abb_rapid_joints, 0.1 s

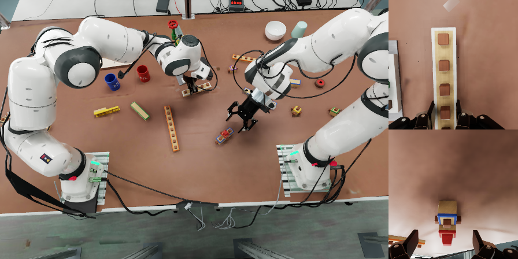R joints 23 5 20 -159 79 136 23, 159 -191 64, -43 56 -71, -80 -61 0, 80. L joints -37 38 -17 -102 15 137 9, 390 3 40, -1 0 -100, -95 -31 1, 32. Camera -257 11 1030, 39 -1 -92, -5 -100 -1
T_ROB_R: MoveAbsJ [23.3,5.2,19.8,-158.8,78.9,136.1,23.1], vmax, fine, tool0;
T_ROB_R: g_MoveTo 80.3;
T_ROB_L: MoveAbsJ [-37.2,38.2,-16.9,-102.3,15.2,137.2,9.4], vmax, fine, tool0;
T_ROB_L: g_MoveTo 31.7;

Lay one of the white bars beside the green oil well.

T_ROB_R: g_MoveTo 79.7;
T_ROB_L: MoveAbsJ [-37.4,38.8,-16.7,-102.4,15.4,137.7,9.2], vmax, fine, tool0;
T_ROB_L: g_MoveTo 0.2;
